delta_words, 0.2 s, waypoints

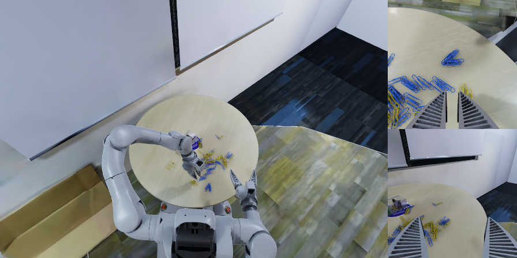R 276 1152 495, 3 34 94, 100 1 -4, 119. L 24 1259 511, 24 96 -16, -63 3 -77, 20. Camera 1317, 0 83 56, 100 0 0

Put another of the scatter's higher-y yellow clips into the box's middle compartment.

L right 1 down 6 near 22 tipaway 1 open 1
